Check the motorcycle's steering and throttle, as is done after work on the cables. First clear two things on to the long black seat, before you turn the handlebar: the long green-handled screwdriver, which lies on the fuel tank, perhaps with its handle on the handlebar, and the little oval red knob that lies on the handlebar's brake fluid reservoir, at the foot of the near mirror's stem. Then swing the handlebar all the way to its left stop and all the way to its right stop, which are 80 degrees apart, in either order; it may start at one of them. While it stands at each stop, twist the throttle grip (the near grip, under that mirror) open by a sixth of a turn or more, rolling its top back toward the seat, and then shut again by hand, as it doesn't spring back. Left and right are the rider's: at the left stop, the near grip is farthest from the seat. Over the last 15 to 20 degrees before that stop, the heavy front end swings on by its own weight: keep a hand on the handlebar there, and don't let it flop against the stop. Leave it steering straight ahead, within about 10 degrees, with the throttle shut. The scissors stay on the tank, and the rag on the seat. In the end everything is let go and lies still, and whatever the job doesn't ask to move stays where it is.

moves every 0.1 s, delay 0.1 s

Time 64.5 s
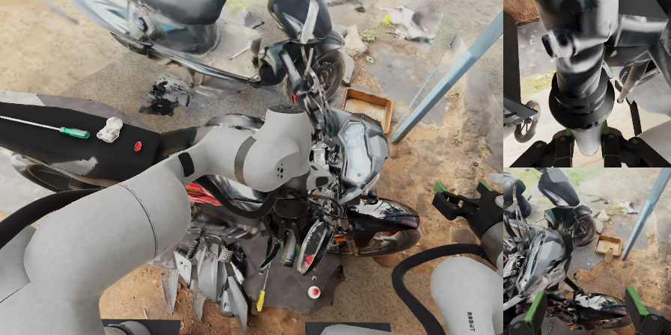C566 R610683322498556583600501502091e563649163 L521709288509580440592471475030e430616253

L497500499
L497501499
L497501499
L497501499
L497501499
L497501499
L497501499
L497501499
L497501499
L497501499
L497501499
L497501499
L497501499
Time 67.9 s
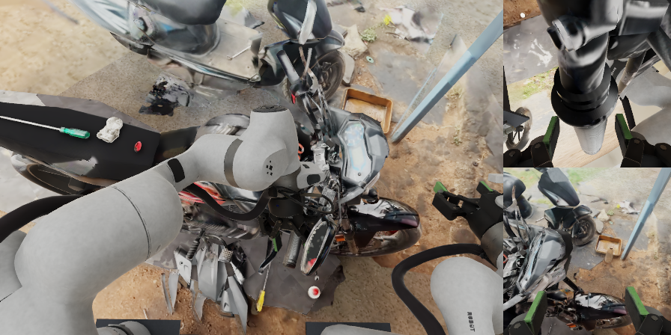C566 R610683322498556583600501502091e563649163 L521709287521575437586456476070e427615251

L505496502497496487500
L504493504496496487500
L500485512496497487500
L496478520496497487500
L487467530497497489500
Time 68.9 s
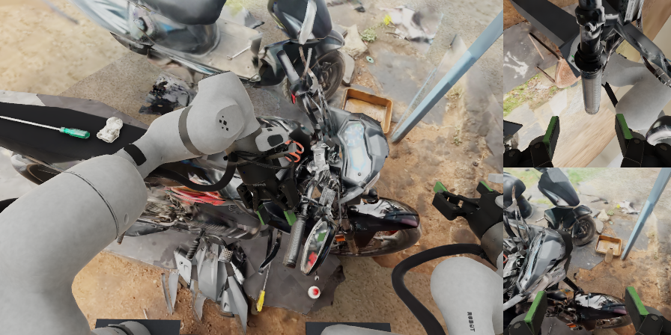C566 R610683322498556583600501502091e563649163 L511692303540564435575436482069e422614251

L497487519
L502495512
L504500508
L504502507
L505502507
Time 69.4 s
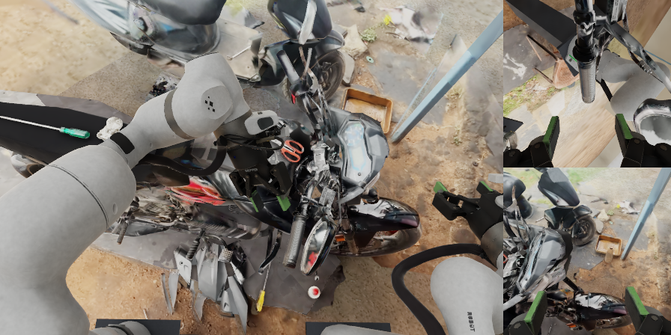C566 R610683322498556583600501502091e563649163 L509688306541564435574435483069e422614252

L505502507
L504502507
L503501505
L502501503
hold
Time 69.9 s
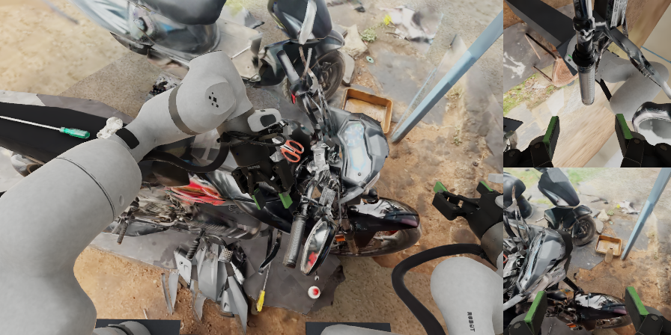C566 R610683322498556583600501502091e563649163 L511688308541562433573434483069e423615255

hold
L498499498
L497499498
L497499498
L498499498
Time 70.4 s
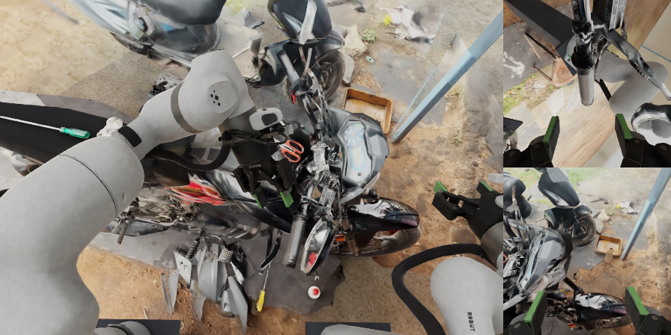C566 R610683322498556583600501502091e563649163 L511688308540563433573434483069e423615256

L498499498
L498499498
L499499498
L499500498
L499500498
L499501498
L499502498
L500502499
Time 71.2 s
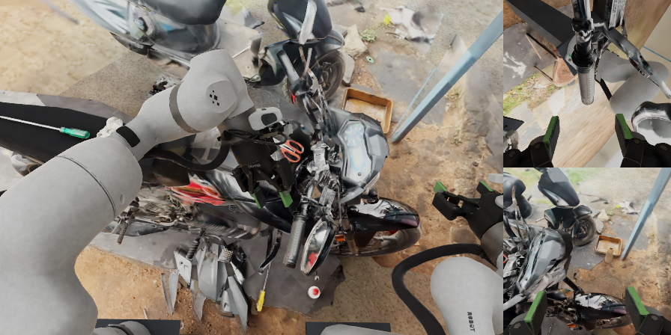C566 R610683322498556583600501502091e563649163 L510688308540563433574435482069e423615255

hold
hold
hold
hold
hold
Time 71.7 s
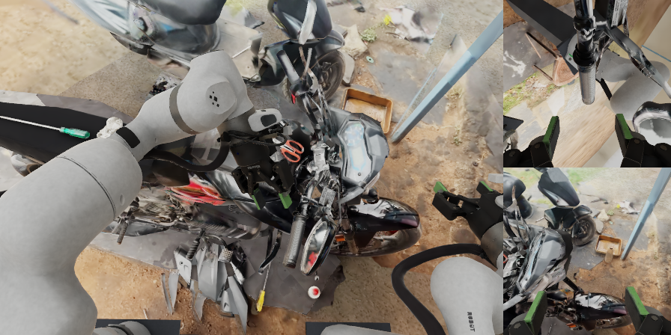C566 R610683322498556583600501502091e563649163 L510688308540563433574435483069e423615255

hold
hold
hold
hold
hold
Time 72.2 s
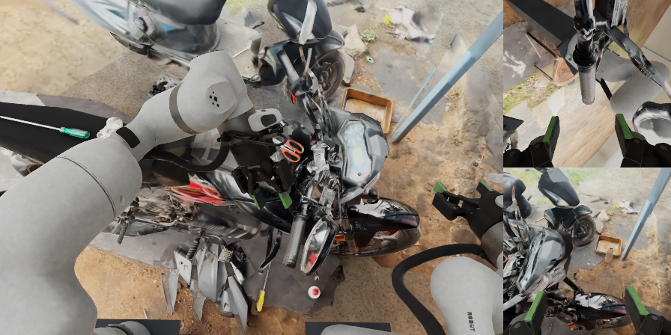C566 R610683322498556583600501502091e563649163 L510688308540563433574435483069e423615255

hold
hold
hold
hold
hold
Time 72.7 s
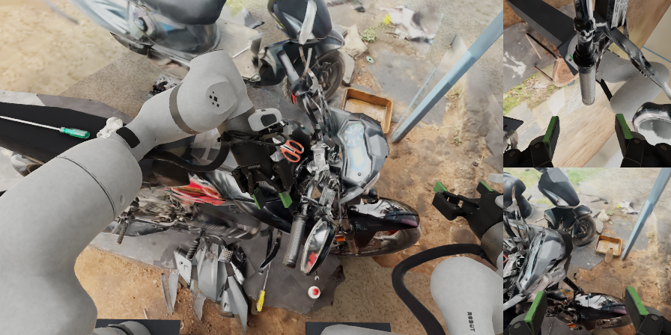C566 R610683322498556583600501502091e563649163 L510688308540563433574435483069e423615255

done
